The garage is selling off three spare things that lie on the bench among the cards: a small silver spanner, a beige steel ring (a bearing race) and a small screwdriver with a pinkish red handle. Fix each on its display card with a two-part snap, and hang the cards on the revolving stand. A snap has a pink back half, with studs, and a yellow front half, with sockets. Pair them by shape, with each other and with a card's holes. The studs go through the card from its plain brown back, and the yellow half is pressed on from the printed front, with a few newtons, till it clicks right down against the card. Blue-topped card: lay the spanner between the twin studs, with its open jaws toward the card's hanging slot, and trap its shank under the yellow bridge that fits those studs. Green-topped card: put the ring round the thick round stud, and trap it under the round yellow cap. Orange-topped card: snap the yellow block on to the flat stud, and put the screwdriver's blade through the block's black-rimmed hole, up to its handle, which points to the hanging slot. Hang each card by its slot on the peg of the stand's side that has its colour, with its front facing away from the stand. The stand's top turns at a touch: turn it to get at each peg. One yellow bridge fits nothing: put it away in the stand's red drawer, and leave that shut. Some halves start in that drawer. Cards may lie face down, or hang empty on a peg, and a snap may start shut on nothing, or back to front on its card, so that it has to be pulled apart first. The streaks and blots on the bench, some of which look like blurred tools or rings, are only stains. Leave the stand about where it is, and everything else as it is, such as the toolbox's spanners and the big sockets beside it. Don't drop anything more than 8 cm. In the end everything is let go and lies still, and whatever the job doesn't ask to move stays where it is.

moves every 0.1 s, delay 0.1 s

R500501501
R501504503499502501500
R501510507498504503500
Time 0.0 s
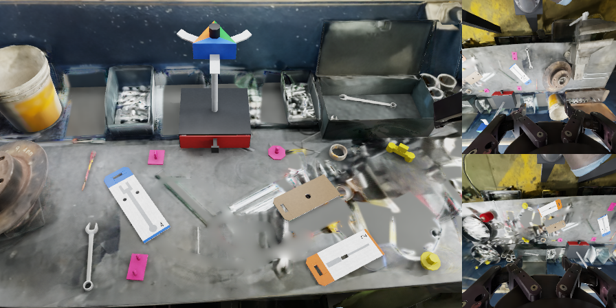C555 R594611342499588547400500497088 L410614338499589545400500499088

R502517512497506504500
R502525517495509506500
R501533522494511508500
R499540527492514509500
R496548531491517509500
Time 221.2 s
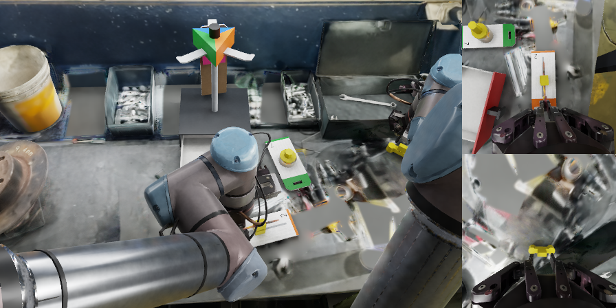C555 R626702404515597521419500559040 L512705341504600501528500404010

L507500502
L507500502
L506500502
L506500502
L505501502
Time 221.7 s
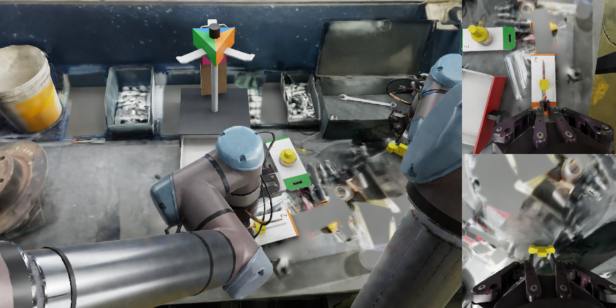C555 R626702404515597521419500559040 L514705342504600501528500404010

L505501502
L504501501
L504500501
L503500501
L503500501
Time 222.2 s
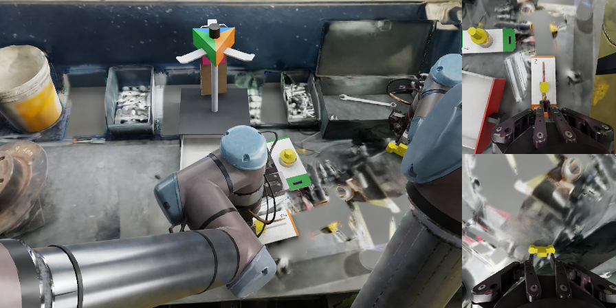C555 R626702404515597521419500559040 L515706342504600501528500404010

L503500501
L503500501
L504500501
L503500501
L503500501
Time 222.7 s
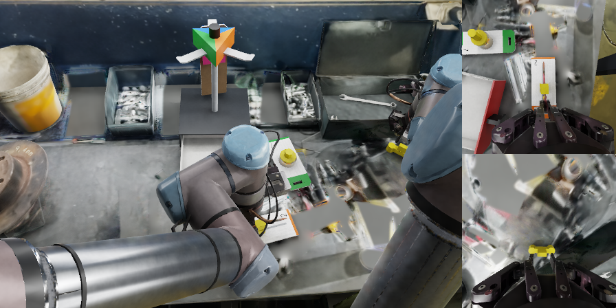C555 R626702404515597521419500559040 L516706342504600501528500404010

L503500501
L503500501
L502500501
hold
hold
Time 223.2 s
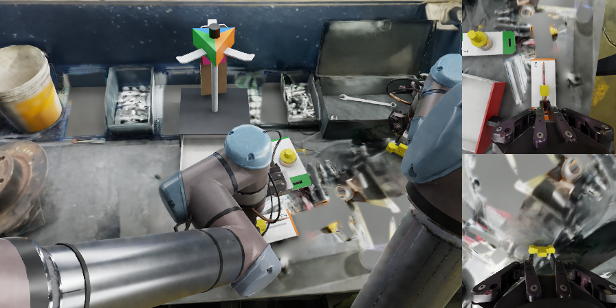C555 R626702404515597521419500559040 L517706343504600501528500404010

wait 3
L501500500
L501500500500501499530
L501500500500501499530
L501500500500501499530
L500500500500500500530
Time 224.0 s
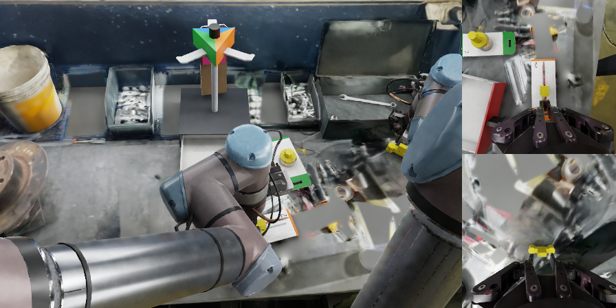C555 R626702404515597521419500559040 L518705343504600501528500404016

L499498500500500500524
L498495500500500500510
L498490500500500500519
L497484500500500500519
L497482500500500500521
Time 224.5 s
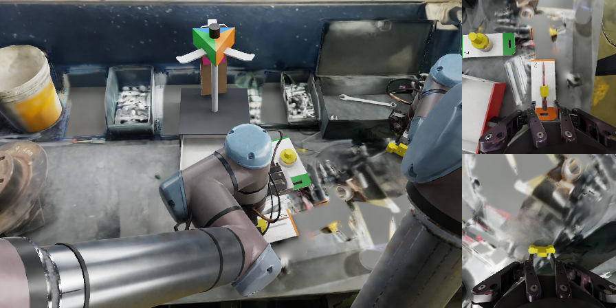C555 R626702404515597521419500559040 L518705343504600501528500404045

L498482500500500500520
L499486500500500500508
L499490500500500500506
L500493500
L500496500
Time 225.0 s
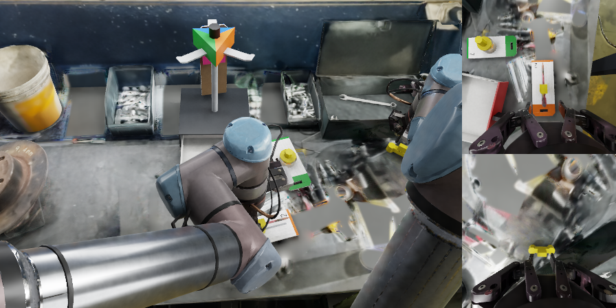C555 R626702404515597521419500559040 L517701342504600501527500404066

L500497500
L500498501
L500498501
hold
hold
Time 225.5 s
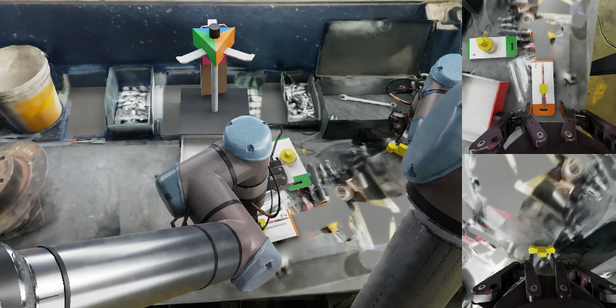C555 R626702404515597521419500559040 L517700342504600501527500404066

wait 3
L501500501
L503500504501503501500
L506500510502507501500
L510500517504513502500
L514501525506518503500
L518501532507523504500
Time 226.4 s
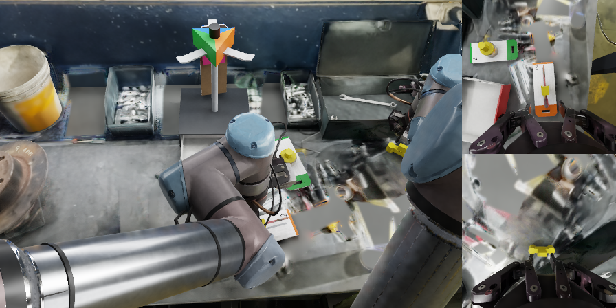C555 R626702404515597521419500559040 L518699345504600503523502403066

L522500539508528505500
L525500545509532506500
L528500550510536508500
L529501554511539509500
L531501557511541511500
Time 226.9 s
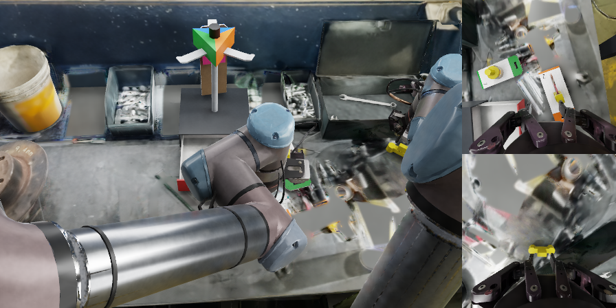C555 R626702404515597521419500559040 L525699357501599511493511401066

L531501558511543512500
L531501559510544514500
L531502560510544515500
L530502559510543516500
L529503558509542517500
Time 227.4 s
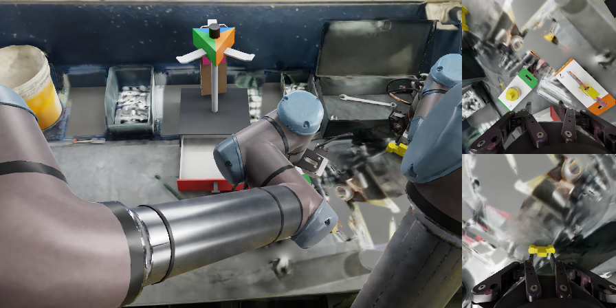C555 R626702404515597521419500559040 L534699375495597523449517416066

L527503555508540517500
L525503552507538517500
L522503548506535517500
L520503543506532516500
L517504538505528515500
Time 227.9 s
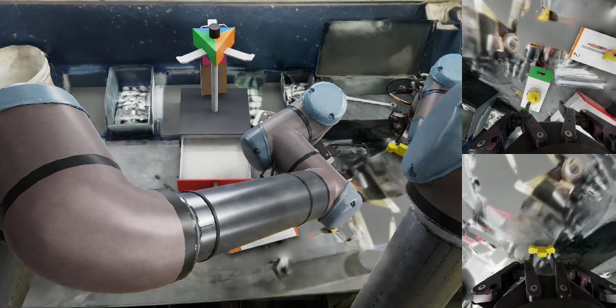C555 R626702404515597521419500559040 L541699391490594533417511445066

L514504532504524513500
L511504525503519511500
L508503518502514508500
L505503511501509505500
L502502506501505503500
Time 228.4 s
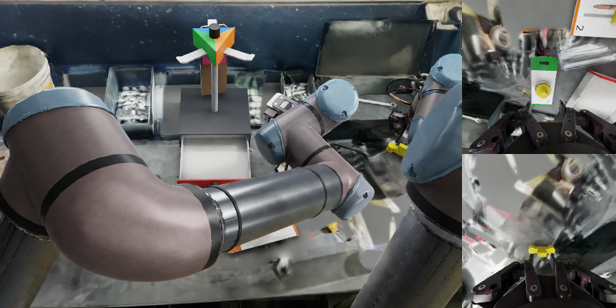C555 R626702404515597521419500559040 L545699401487591540406502466066

L501502503500503502500
L500502502
L500502501
L500502500
hold
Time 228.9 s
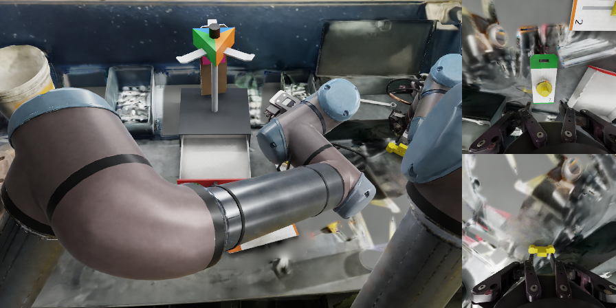C555 R626702404515597521419500559040 L546700402487591540405500470066

hold
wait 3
L500501500
hold
L500503501500500500513
L499505501500500500513
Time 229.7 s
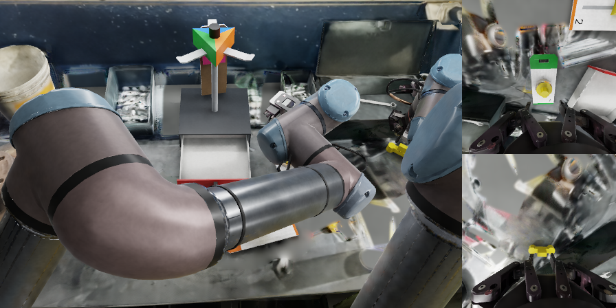C555 R626702404515597521419500559040 L546700402487591540405499470066

L499508502500500499520
L499509502500501499519
L499512502500501499509
L499515501500501500508
L499517501
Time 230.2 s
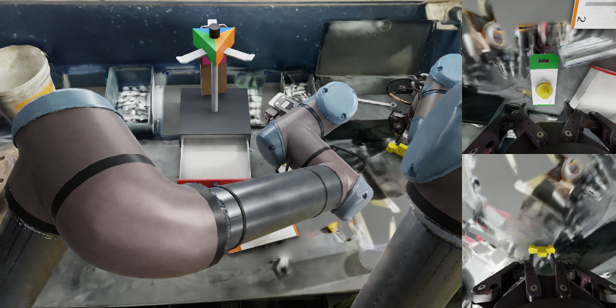C555 R626702404515597521419500559040 L545702402487591540405500470085

L499519500
L499520500
L499520500
L500521501
L500521501
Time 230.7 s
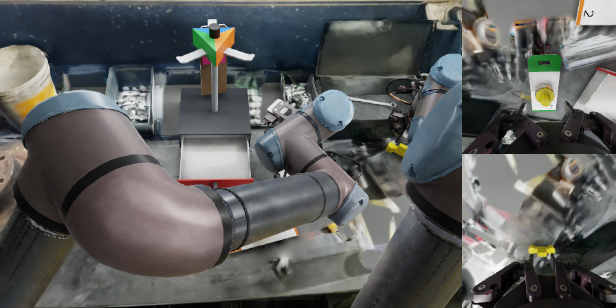C555 R626702404515597521419500559040 L545708402487591540405500470086

L500520501
L500518500
L499514500
L499511500
L499507500
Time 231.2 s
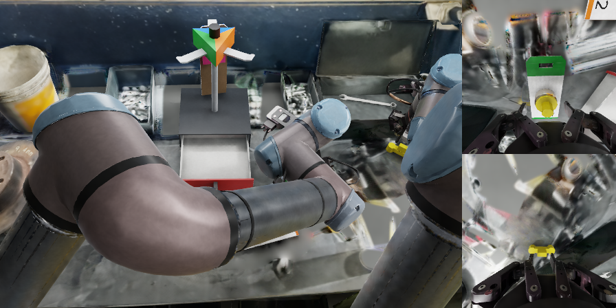C555 R626702404515597521419500559040 L545713402487591540405500470086

L500505500
L500503500
hold
L500501500500500500477
L500500501500500500477
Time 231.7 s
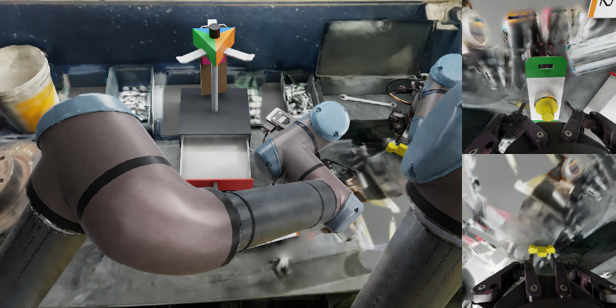C555 R626702404515597521419500559040 L545714402487591540405500470086

L500500501500500500477
L500500501
L500500500500500500491
L500500500500500500493
L500496500500500500490
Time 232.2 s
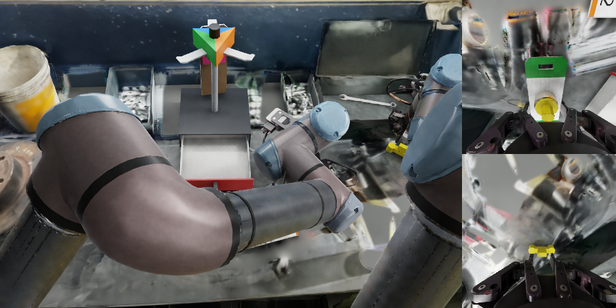C555 R626702404515597521419500559040 L545715402487591540405500470070

L500493500500500500490
L500487500500499499490
L500481500
L500476500499494494490
L501474500498489489490
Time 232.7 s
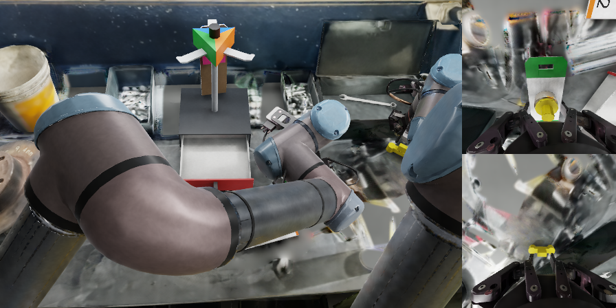C555 R626702404515597521419500559040 L545713402487591540405500470070

L501474500497483484490
L501474500496479480490
L501474500496477478490
L501474499496476477490
L501474499496475476490
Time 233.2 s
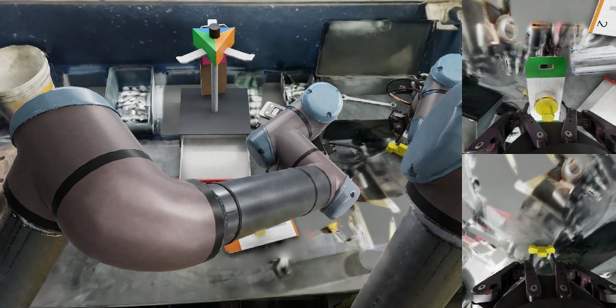C555 R626702404515597521419500559040 L545706402495593536412514454070

L501474499496475476490
L501474500496474476490
L502474500496474476490
L501476500496477479490
L501479500496481482490
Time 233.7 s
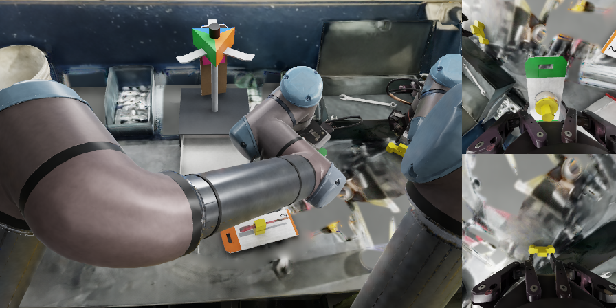C555 R626702404515597521419500559040 L546699402509594534433531433070

L501484499497487487490
L501489499498492492490
L500493499499495495490
L500495500500498497490
L500496500
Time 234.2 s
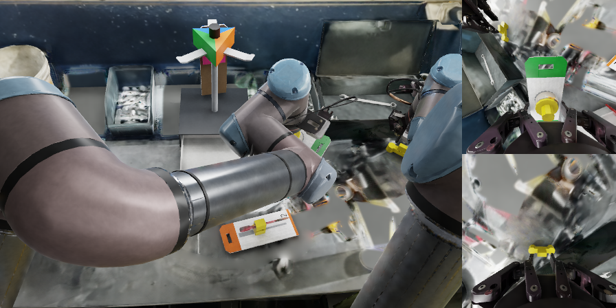C555 R626702404515597521419500559040 L546696402516593533447537424070

L500497500
L500497500
hold
hold
hold
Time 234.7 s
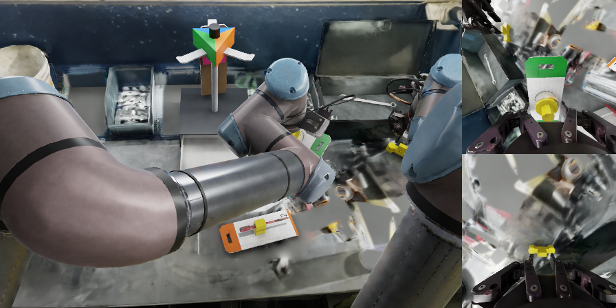C555 R626702404515597521419500559040 L546695402518593534448538424070

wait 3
L496499501499498499490
L484494503498492493490
L465486505495484485490
L443475506493474475490
L421464504490466465490
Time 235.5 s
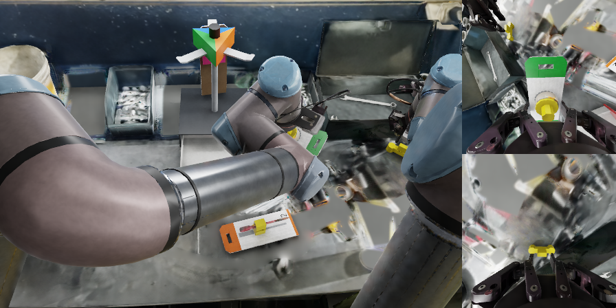C555 R626702404515597521419500559040 L542693403521592533454539420070

L403453498487459457490
L389444489485456452490
L412455487488466462490
L408451478488467460490
L407449468487469460490
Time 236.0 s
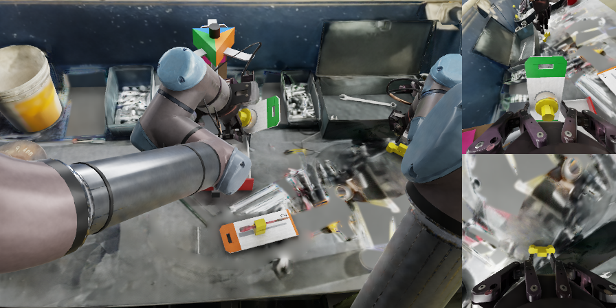C555 R626702404515597521419500559040 L515680401544582536505538408070

L404446458487470458490
L407447452487472459490
L420453451489477464490
L439464459491483473490
L460476471494489482490
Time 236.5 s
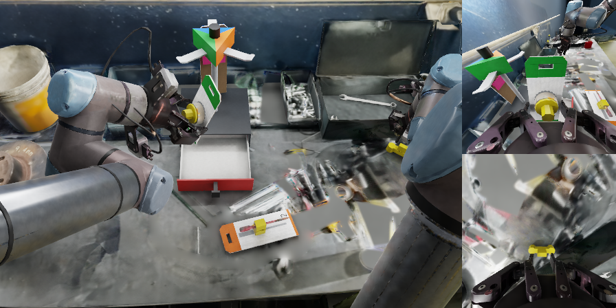C555 R626702404515597521419500559040 L489665389562565544545517412070

L477486482497494490490
L488493490498497495490
L495497495499499497490
L498499498
hold
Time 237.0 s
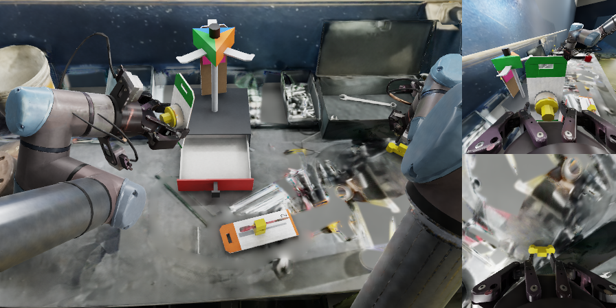C555 R626702404515597521419500559040 L481661383567559546552508415070

hold
hold
L499504509500499500490
L496512530499498498490
L490523557499496495490
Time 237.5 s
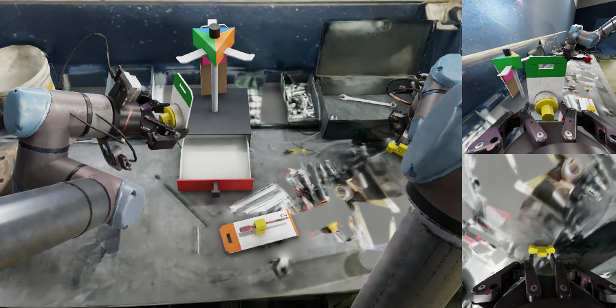C555 R626702404515597521419500559040 L481661384567558546552507415070

L483536580498495492490
L476545588498495491490
L476543578498496492490
L480533556499497494490
L487522534499498496490
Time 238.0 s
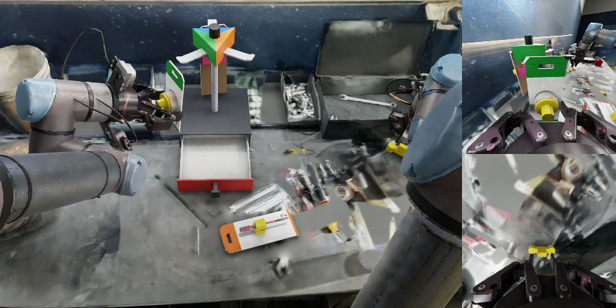C555 R626702404515597521419500559040 L476670404569554548556501417070

L493512518
L497506509
L499502505
L500501503
hold
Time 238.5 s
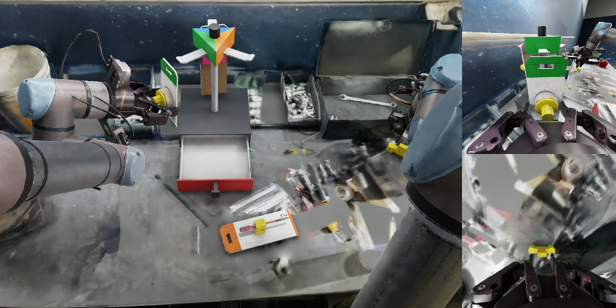C555 R626702404515597521419500559040 L473675410570552549558499418070

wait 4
L501497500
L502495501
L504490502
L507484504
L506485504
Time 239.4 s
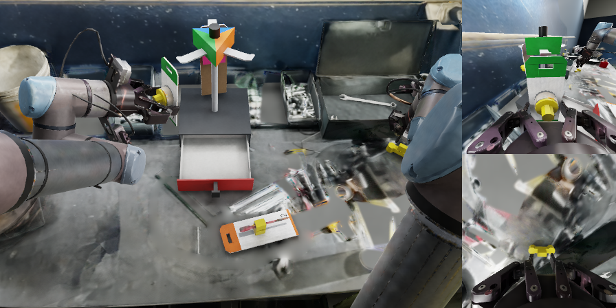C555 R626702404515597521419500559040 L473674411570552549558499418070

L506485504500501500490
L506486503
L504490502
L503492501
L503495501
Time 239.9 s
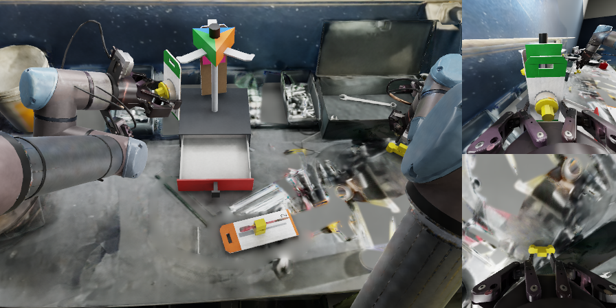C555 R626702404515597521419500559040 L475670412570553548557499418070

L503497501
L504499502
L506500503
L507502504
L508503505
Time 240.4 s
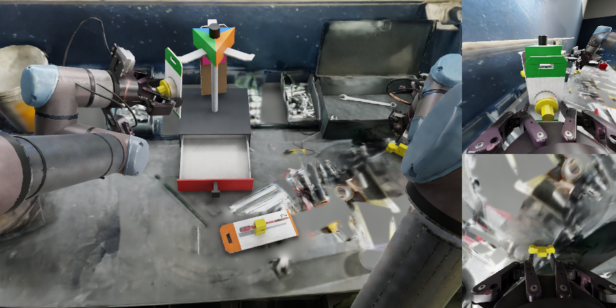C555 R626702404515597521419500559040 L476669413570552548557500418070

L508504505
L508503505
L509504506501500499490
L510504506
L511504507502500498490
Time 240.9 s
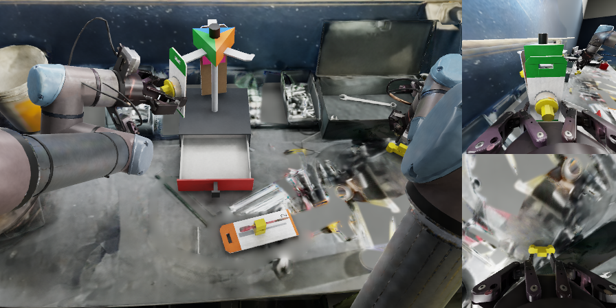C555 R626702404515597521419500559040 L478670414570552548557499418070

L512504508502500497490
L510503506502500497490
L510502506502500497490
L510502506503500496490
L510501506503500496490
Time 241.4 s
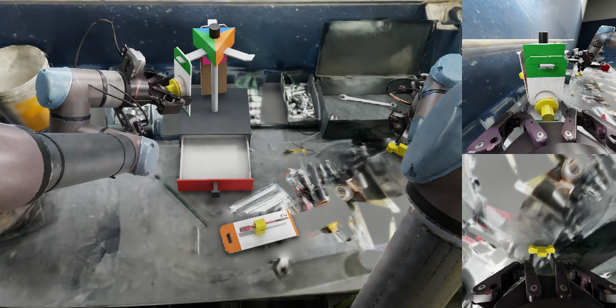C555 R626702404515597521419500559040 L481672417571550550557500418070

L508501504502500496490
L508500504502500496490
L508500504502500496490
L508500504502500496490
L508500504502501496490
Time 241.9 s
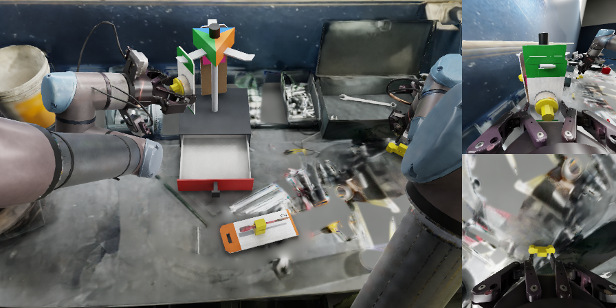C555 R626702404515597521419500559040 L483672418573545551557500418070

L507500504502501496490
L507500503502501497490
L506500503502500497490
L506500503502500497490
L505500503502500497490
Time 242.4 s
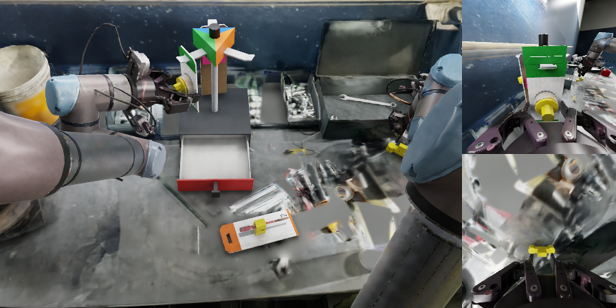C555 R626702404515597521419500559040 L485672419575542552557500418070

L505500502502500497490
L504500502
L504500502
L504500502501500498490
L504500502
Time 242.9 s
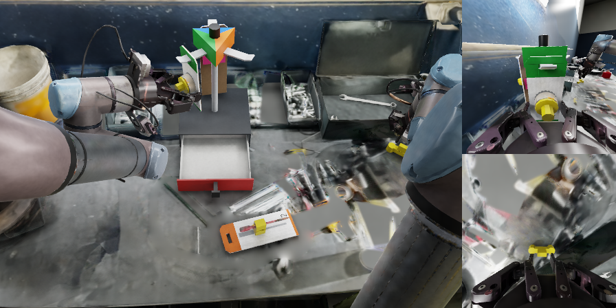C555 R626702404515597521419500559040 L486672420576539552557500418070

L504500502501500498490
L504500502
L504500502501500498490
L504500502502500498490
L504501501
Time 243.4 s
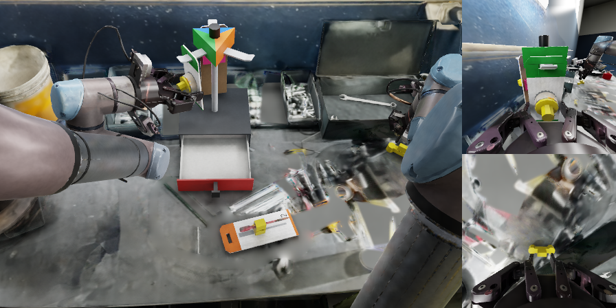C555 R626702404515597521419500559040 L487672421576537553557500418070

L503501501
L503501500
hold
hold
hold
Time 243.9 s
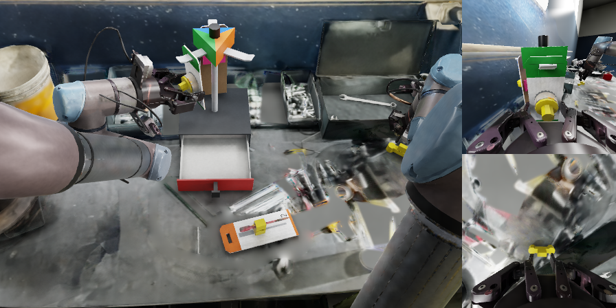C555 R626702404515597521419500559040 L488672421577536553557500418070

hold
hold
L500500500500500499518
L500499500500500499518
L500499500500500499518
L500500500500501500518
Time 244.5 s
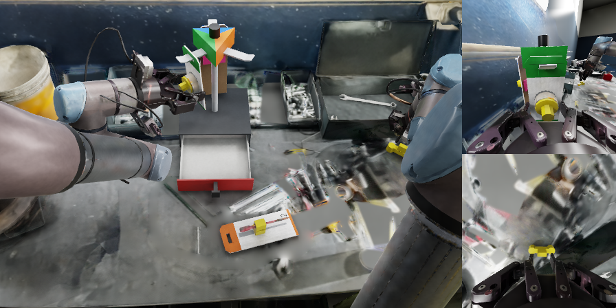C555 R626702404515597521419500559040 L488672421577535554557500418074

L497499499500500500508
L495499498
L491497495
L488496493
L488494492
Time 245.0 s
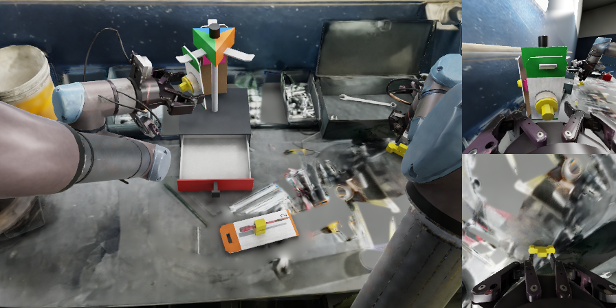C555 R626702404515597521419500559040 L488672421577535553557500418087

L487493492
L488493492
L488492492
L490494494
L489491493
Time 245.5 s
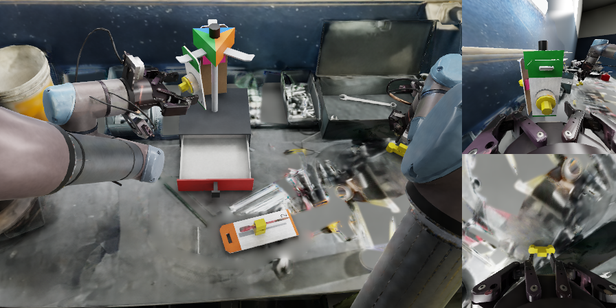C555 R626702404515597521419500559040 L484670419577535554557500418087

L488489492
L489484493
L490481493
L492481495
L495482496
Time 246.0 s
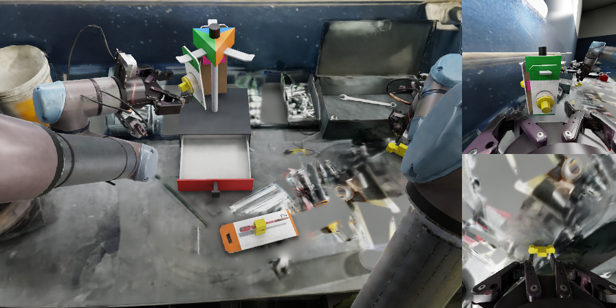C555 R626702404515597521419500559040 L481666417577535554557500418087

L497487498
L498491499
L499495499
L499497499
L499498499
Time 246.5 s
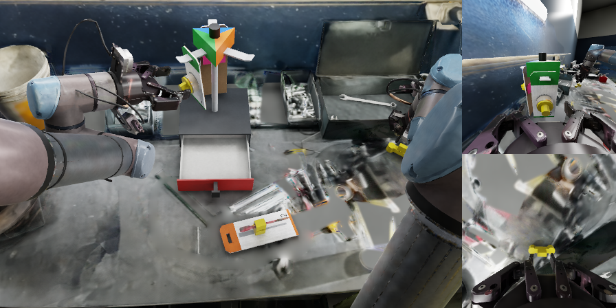C555 R626702404515597521419500559040 L480663416577535553557500418087

hold
hold
hold
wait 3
L483493497500498500500
L441477485500492500500
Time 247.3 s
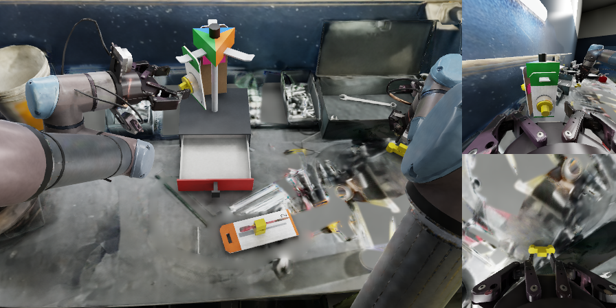C555 R626702404515597521419500559040 L480662416577535554557500418087

L391458464500485500500
L400461465500486500500
L374454445500481500500
L406466455500485500500
L399466442500483500500
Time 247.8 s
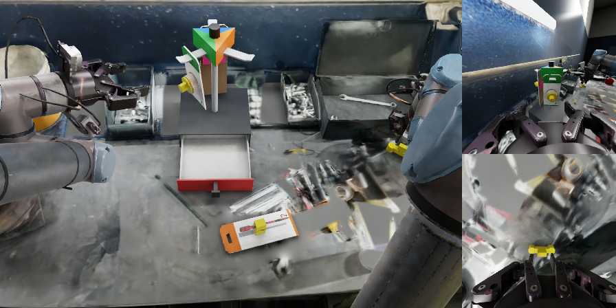C555 R626702404515597521419500559040 L454652407569535563567500426087

L415473445500485500500
L437481457500489500500
L459488470500493500500
L478494483500496500500
L490497491
